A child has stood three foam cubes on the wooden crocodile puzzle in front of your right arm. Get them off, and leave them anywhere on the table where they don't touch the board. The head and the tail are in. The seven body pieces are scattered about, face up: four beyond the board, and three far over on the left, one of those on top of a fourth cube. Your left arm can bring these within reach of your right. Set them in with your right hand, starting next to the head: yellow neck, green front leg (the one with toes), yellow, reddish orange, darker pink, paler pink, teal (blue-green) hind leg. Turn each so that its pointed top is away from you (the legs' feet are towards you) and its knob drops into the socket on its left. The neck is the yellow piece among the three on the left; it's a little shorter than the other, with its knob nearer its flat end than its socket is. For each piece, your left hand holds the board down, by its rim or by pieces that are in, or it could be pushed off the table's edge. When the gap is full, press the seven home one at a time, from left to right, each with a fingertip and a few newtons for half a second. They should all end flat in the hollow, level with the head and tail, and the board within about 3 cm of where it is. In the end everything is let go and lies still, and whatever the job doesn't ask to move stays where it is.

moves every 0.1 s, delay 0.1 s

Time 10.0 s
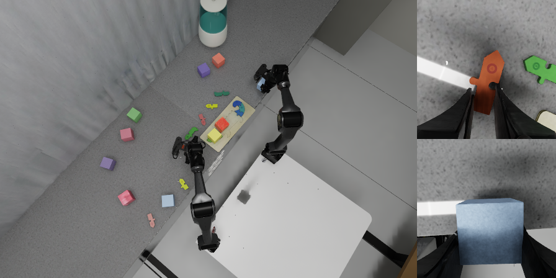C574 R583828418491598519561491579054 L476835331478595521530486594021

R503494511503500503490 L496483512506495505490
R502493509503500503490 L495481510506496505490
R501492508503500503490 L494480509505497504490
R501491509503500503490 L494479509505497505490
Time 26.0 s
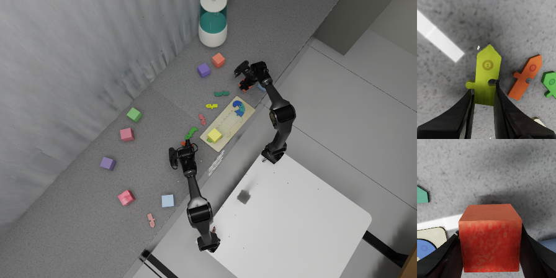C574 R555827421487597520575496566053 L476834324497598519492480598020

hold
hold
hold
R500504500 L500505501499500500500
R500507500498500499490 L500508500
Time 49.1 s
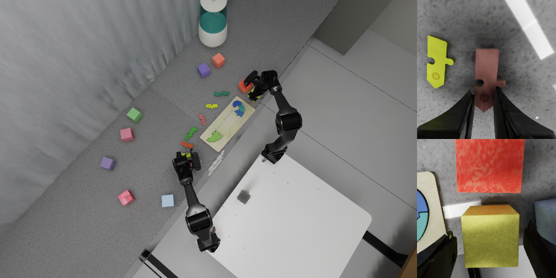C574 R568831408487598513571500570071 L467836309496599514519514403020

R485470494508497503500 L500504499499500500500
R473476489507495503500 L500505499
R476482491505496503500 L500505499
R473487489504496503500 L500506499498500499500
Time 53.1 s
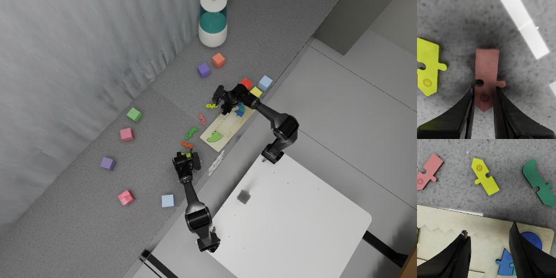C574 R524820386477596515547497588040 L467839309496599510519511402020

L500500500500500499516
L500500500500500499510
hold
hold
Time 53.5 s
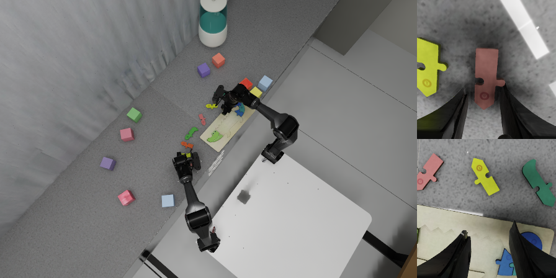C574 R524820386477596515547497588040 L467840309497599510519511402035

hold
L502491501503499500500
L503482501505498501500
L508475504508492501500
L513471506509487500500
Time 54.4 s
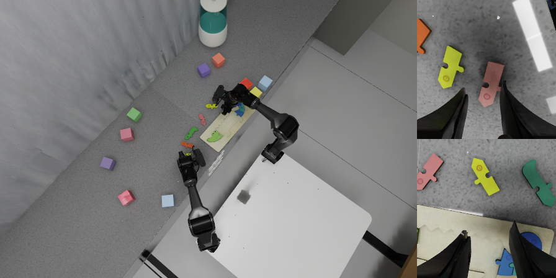C574 R524820386477596515547497588040 L474830311495598520542521411035

L520488515513478497500
L520490515514478498500
L520491515515479498464
L519491516515479497464
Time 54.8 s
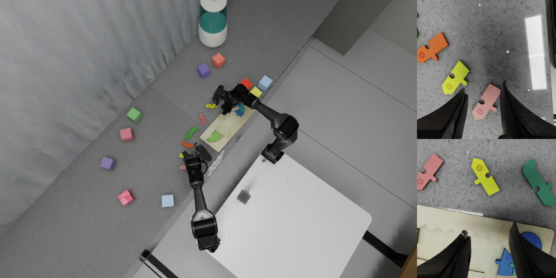C574 R524820386477596515547497588040 L481828314493596528560526425028

L519491517516479496479
L519491518517479496500
L519491519517480495500
L519491519518481495500
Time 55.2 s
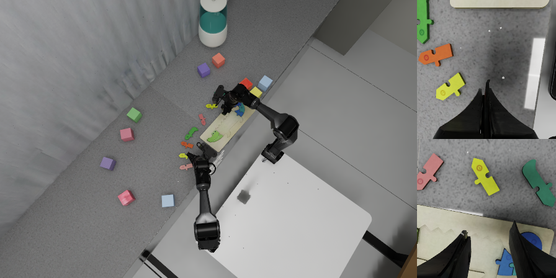C574 R524820386477596515547497588040 L489828317489592538579531447000

L519492520518481494500
L520492520519481494500
L520492521519482493500
L521491521520483493500
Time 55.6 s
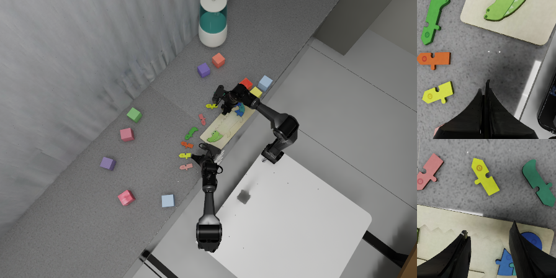C574 R524820386477596515547497588040 L495829320485587547590531471000

L521491521520483492500
L522491522521484492500
L522492522521485491500
L523492522521486491500
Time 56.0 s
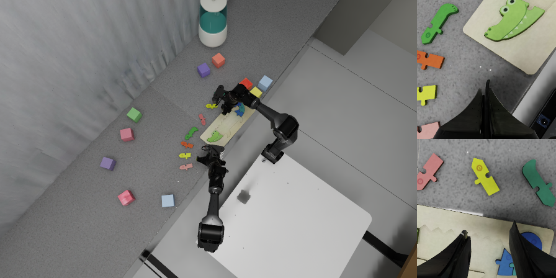C574 R524820386477596515547497588040 L501830323482581555596527493000

L523495521520487490500
L522498520519489491500
L519499518515493493500
L516500515513496495500
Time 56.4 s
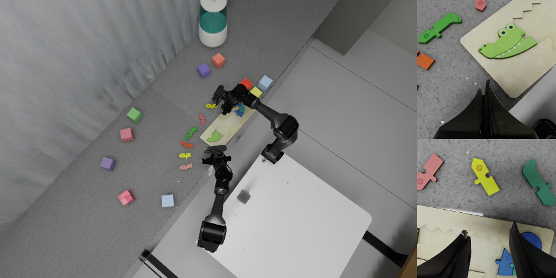C574 R524820386477596515547497588040 L507831327478573565598516515000

L514499513510498496500
L513500511509499497500
L511500510508500498500
L511500509508500498500
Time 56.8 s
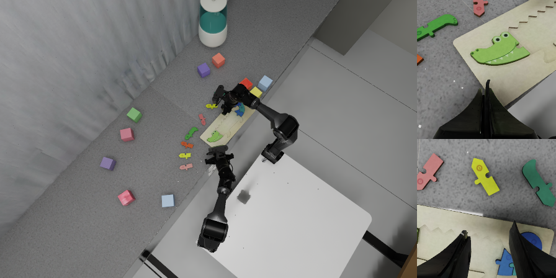C574 R524820386477596515547497588040 L510833330477568570597508524000

L510500509507500499500
L510499508506500499500
L507497506505501501500
L505496505504502502500
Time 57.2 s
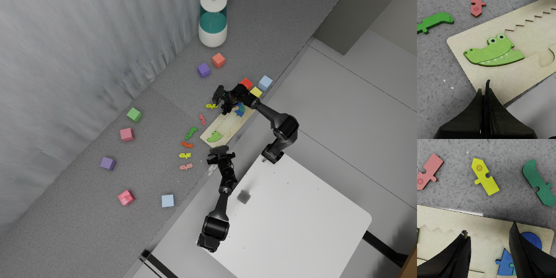C574 R524820386477596515547497588040 L512834331477566572596504527000

L503495504503503503500
L502495504502503503500
L502495504502503503500
L502495504502503503500
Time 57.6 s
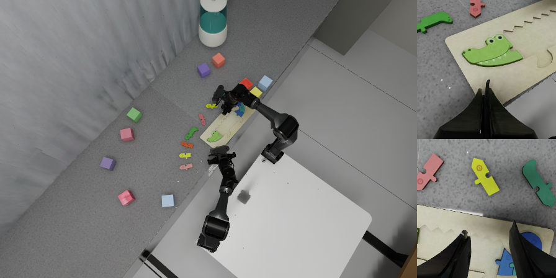C574 R524820386477596515547497588040 L512834331477565573596503528000

L502495503502503502500
L501496502
L501497501
hold
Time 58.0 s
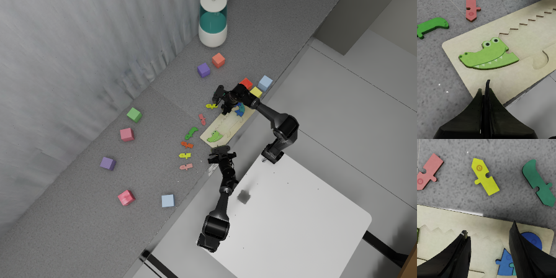C574 R524820386477596515547497588040 L513834332479564574597504525000

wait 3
R497494496502500501500 L499500500
R495487492503499503500 L499502501
R485490482502496503500 L499503501
R476494475502493502500 L499504501
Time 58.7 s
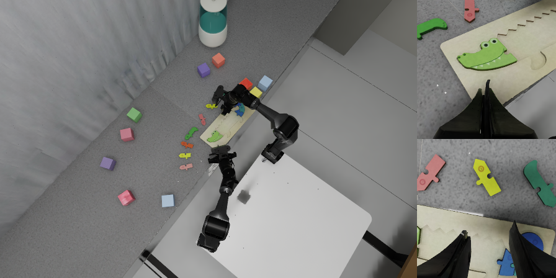C574 R523819384476596516546497589040 L514833332479563575597503525000

R473499473501492500500 L499506500
R471502473500492499500 L498507500
R469506473500491498500 L498508501
R469509472500491498500 L498508501
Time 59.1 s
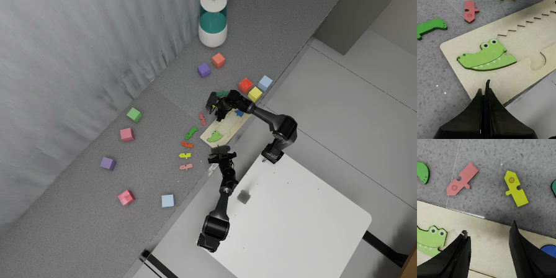C574 R512820375474596513537498593040 L514834332479563575597503524000

R478507479500493498500 L498507501
R477506480500494499500 L498507500
R473505479501494500500 L498507500498499501500
R468505475501492500500 L498507500
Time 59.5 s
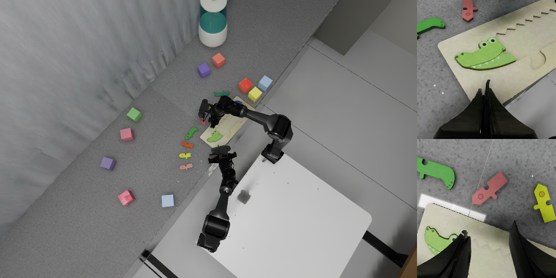C574 R504823368475596509529498596040 L514835333480563575597503524000

R475504480501494500500 L497507500
R475503480501494500500 L496506501
R473502478501494501500 L496505501
R468502474501493501500 L496506501
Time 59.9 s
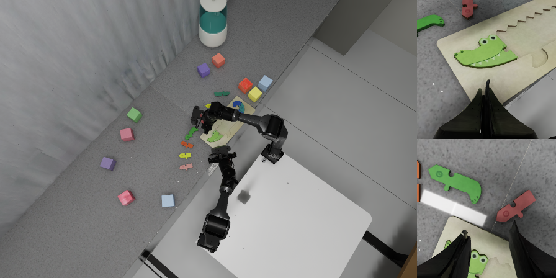C574 R496825362475597507522498598040 L514836332479563575597504524000

R477501479501494501500 L497505501
R479500477501495501500 L497505501
R480500473501495502500 L497506501
R476499467501494502500 L496506501
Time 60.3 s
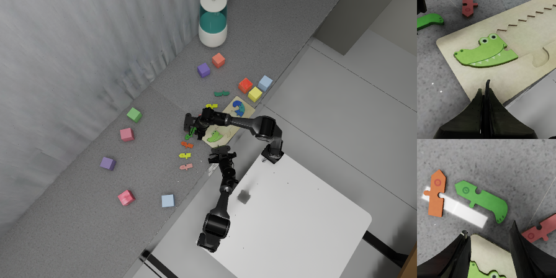C574 R487828354474597505515499599040 L514836333479563574597504524000

R483498474501495502500 L497506501
R487497472501495502500 L497506500
R490497468501494501500 L497506500
R489497463501494501500 L496507500
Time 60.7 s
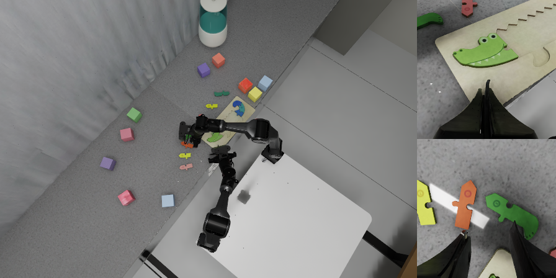C574 R480830343474597503508499600040 L514837333479563575597504524000

R492496469501495501500 L497507500
R498496473501495501500 L497507500
R502495478501496501500 L496506500
R503494480502497501500 L496505500
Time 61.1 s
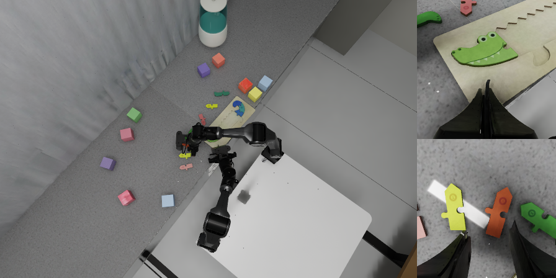C574 R477832334475597501502500600040 L514838333479563575597504524000

R503495482502497501500 L496505500
R503495485502497501500 L496505500
R503495488 L496504500
R503496490501498501500 L496504500
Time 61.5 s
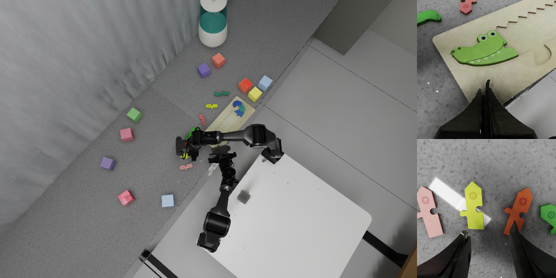C574 R477832328475597500498499600040 L514838333479563575597504524000

R503496491 L497504499
R503495491501499501500 L498504499
R503496491501499500500 L499504499
R504495493 L499504499
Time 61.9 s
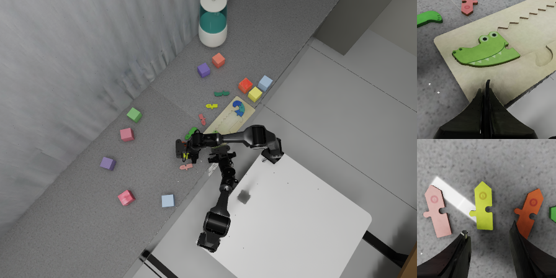C574 R477833325475597499496500600040 L514838334479563575597504524000

R503494497 L499503499
R503491499 L499503499
R503491500 L499503499
R503491500 L499503499
R503491500 L499503499
R503491500 L499503499
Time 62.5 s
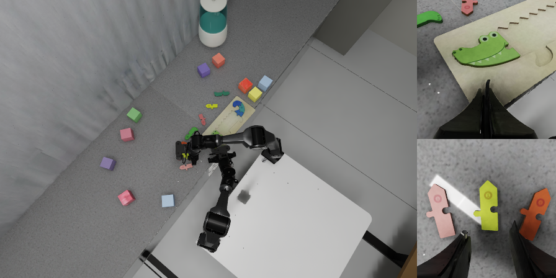C574 R477834324476597500496499600040 L514838334479563575597504524000

R503492500 L499503499
R503493500 L499502499
R502496500 L499502499
L499502499
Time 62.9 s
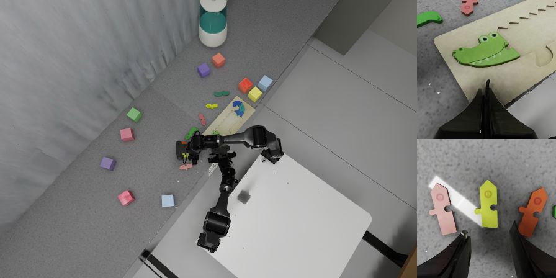C574 R478831324475597500496499600040 L514838334479563575597504524000

L499502499
L499502499
L499502499
R499508500500499498500 L499502499
R498514501500499497500 L499502499
R498518501500499496500 L499502499
R497519501500499496500 L499502499
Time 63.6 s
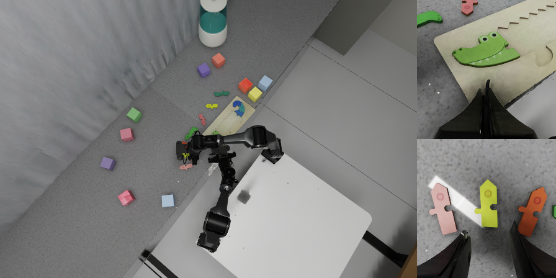C574 R478832324476597500496498600040 L514838334479563575597504524000

R497517501500499497500 L499502499
R497514500 L499502499
R497513500500499498500 L499502499
R497514500 L499502499
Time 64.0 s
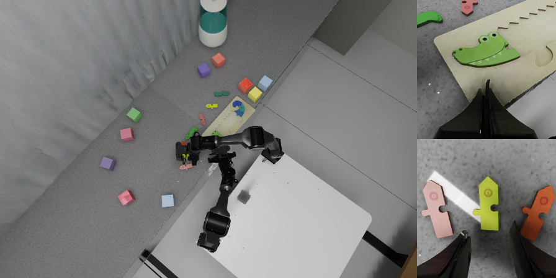C574 R478836324479598501495498600040 L514838334479563575597504524000

R497516500 L499502499
R497513500 L499502499
R497510500 L499502499
R498508500 L499502499
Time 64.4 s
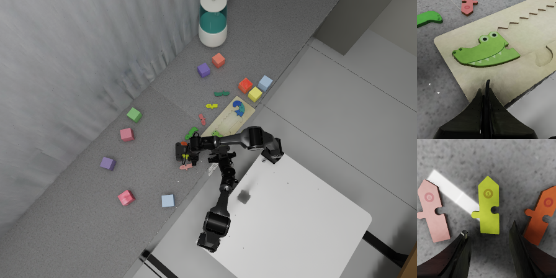C574 R478838324480598501495498600040 L514838334479563575597504524000

R498507500 L499502499
R498507500 L499502499
R498506500 L499502499
R498505500 L499502499
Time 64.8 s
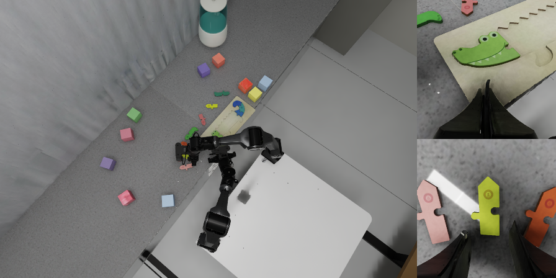C574 R478839324480598501495498600040 L514838334479563575597504524000

R499503500 L499502499
L499502499
L499502499
R499502500500500499474 L499502499
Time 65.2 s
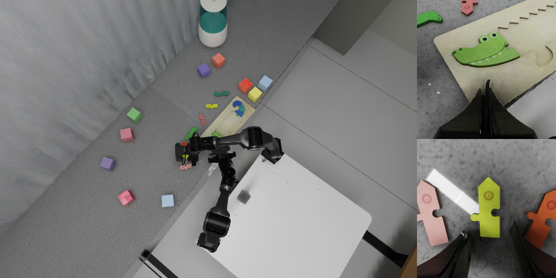C574 R477840324480598501494498600040 L514838334479563575597504524000

R499502500500500499474 L499502499
R500501500500501499486 L499502499
R501501500500501499495 L499502499
R501502499500501499495 L499502499
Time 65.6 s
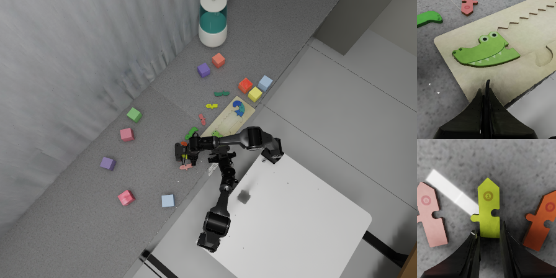C574 R477840324480598501494498600020 L514838334479563575597504524000

R501502499500501499495 L499502499
R501497500500500500505 L499502499
R502492500 L499502499
R502487503500501502500 L499502499
R502481506499502503500 L499502499
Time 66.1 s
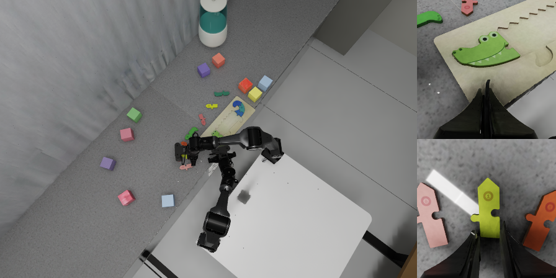C574 R477840324480598501495498600020 L514838334479563575597504524000

R503475519499506504500 L499502499
R504470532499510506500 L499502499
R503470533499511507500 L499502499
R507474536500512505500 L499502499
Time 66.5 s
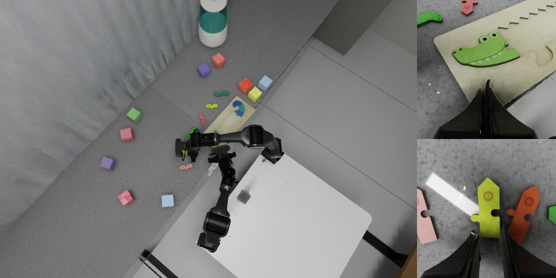C574 R477836330478598502501498600020 L514838334479563575597504524000

R512479537500513504500 L499502499
R515482540500513503500 L499502499
R521484541500514502500 L499502499
R525486540500514501500 L499502499
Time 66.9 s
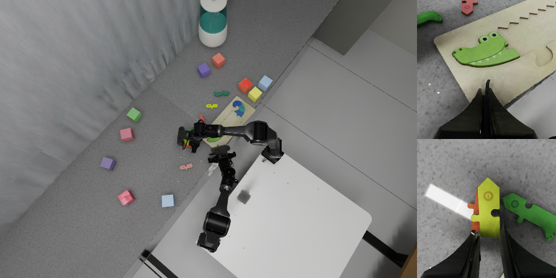C574 R481832341476597504515499599020 L514838334479563575597504524000

R527488537500514501500 L499502499
R531491534500514500500 L499502499
R535493531500514499500 L499502499
R536494528501513498500 L499502499
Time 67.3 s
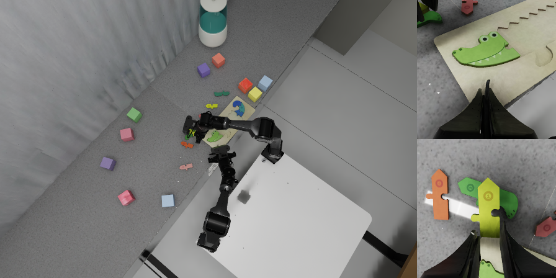C574 R489830352478597507530500595020 L514838334479563575597504524000

R539496523501513498500 L499502499
R543498519501513498500 L499502499
R544500516500513497500 L499502499
R543503510501513499500 L499502499
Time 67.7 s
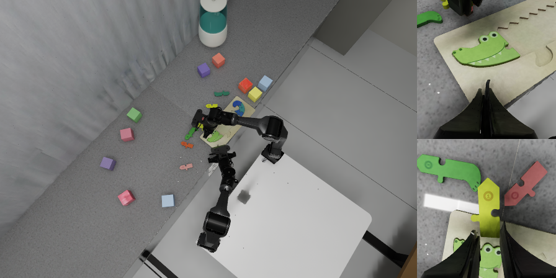C574 R502830358483598509543500590020 L514838334479563575597504524000

R541505505501512500500 L499502499
R538506501502511500500 L499502499
R525504502502508500500 L499502499
R517506498502506501500 L499502499
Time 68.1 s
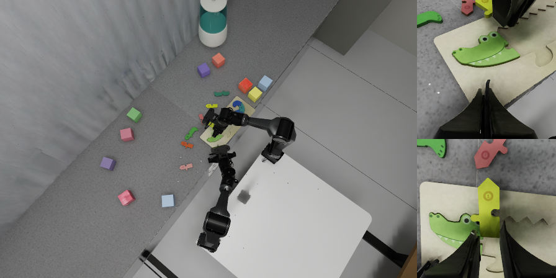C574 R516832358486598510555499583020 L514838334479563575597504524000

R512508495502505501500 L499502499
R511509492501505501500 L499502499
R509509493501504500500 L499502499
R507507494501503500500 L499502499
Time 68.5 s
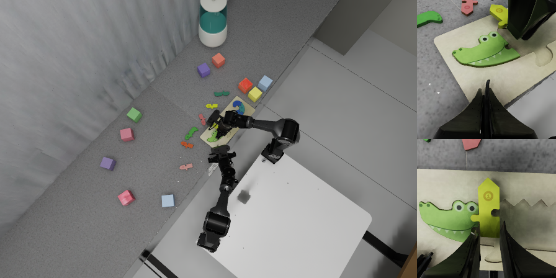C574 R520834355486598511561500580020 L514838334479563575597504524000

R506507496 L499502499
R506506496502502500500 L499502499
R506506496 L499502499
R506506497502502500500 L499502499
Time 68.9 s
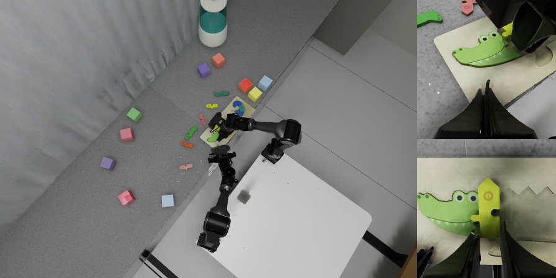C574 R522835353486598512563500578020 L514838334479563575597504524000

R504506498 L499502499
R502505500 L499502499
R501503502 L499502499
R501503503 L499502499
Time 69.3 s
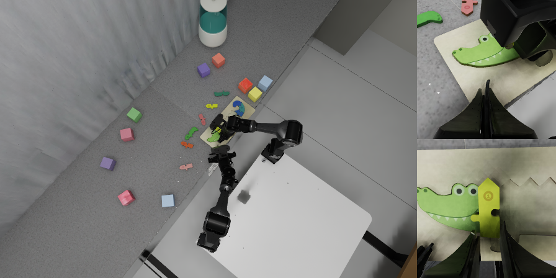C574 R523836351485598512564500577020 L514838334479563575597504524000

R501503503 L499502499
R501502502 L499502499
R500501501 L499502499
R500501501 L499502499
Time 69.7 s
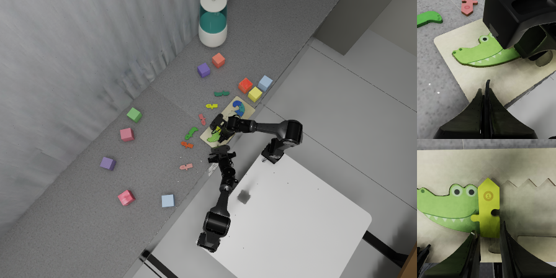C574 R523836352485598513564499577020 L514838334479563575597504524000

L499502499
R501502501 L499502499
R503503501 L499502499
R502503501 L499502499
L499502499
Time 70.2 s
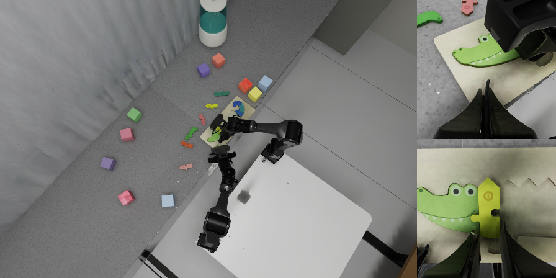C574 R524837352486598513564499577020 L514838334479563575597504524000

L499502499
L499502499
L499502499
L499502499
L499502499
L499502499
L499502499
L499502499
L499502499
R501500500 L499502499
R501501499 L499502499
L499502499
L499502499
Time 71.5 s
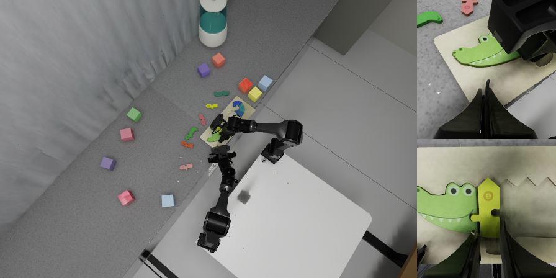C574 R524837352486598513564498577020 L514838334479563575597504524000

R500500500 L499502499
R500500500 L499502499
R500501499 L499502499
R499502499 L499502499
R499501499 L499502499
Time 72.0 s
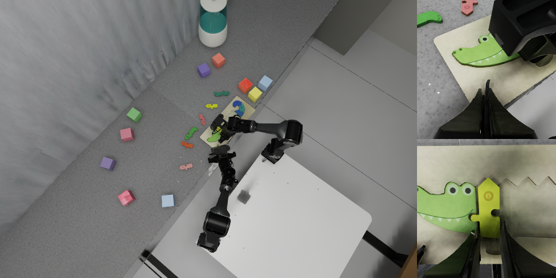C574 R524838352486598514564498577020 L514838334479563575597504524000

R499501498 L499502499
R499501499 L499502499
R499501499 L499502499
R499501498 L499502499
R499501498 L499502499
L499502499
L499502499
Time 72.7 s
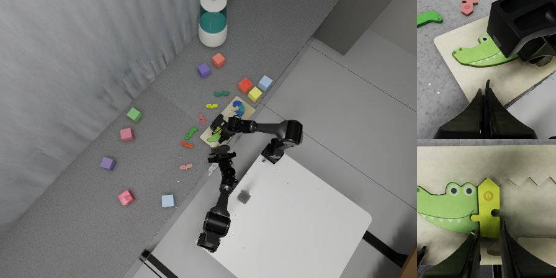C574 R524838352485598514564499577020 L514838334479563575597504524000

L499502499
L499502499
L499502499
R501500500 L499502499
L499502499
L499502499
L499502499
L499502499
L499502499
L499502499
L499502499
L499502499
R500500500500499499500 L499502499
L499502499
L499502499
L499502499
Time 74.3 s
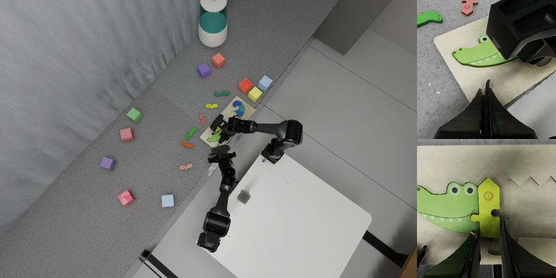C574 R524838352485598514563499577020 L514838334479563575597504524000

L499502499
L499502499
L499502499
L499502499
